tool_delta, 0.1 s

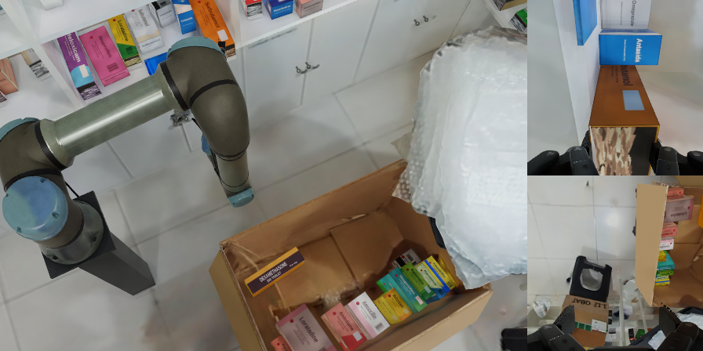R 201 725 -194, 44 88 20, -45 1 89, 88. L -120 1213 852, 3 0 100, 0 -100 0, 54. Camera 1853, 0 93 35, 100 0 0

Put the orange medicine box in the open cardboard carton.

L493514483500500500459
